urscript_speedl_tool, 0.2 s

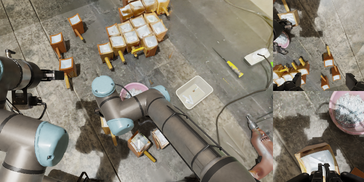R -96 886 310, 0 100 0, 100 0 -3, 7. L -286 581 345, -1 87 50, -100 0 -2, 88. Camera 1024, 2 89 45, 100 -2 0

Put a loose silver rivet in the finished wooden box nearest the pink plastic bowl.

speedl(in_tool([0.000, -0.003, 0.031, 0.00, 0.00, 0.00]), a=5) # right
rq_move(255) # right
speedl(in_tool([0.000, 0.000, 0.000, 0.00, 0.00, 0.00]), a=5) # left
rq_move(0) # left
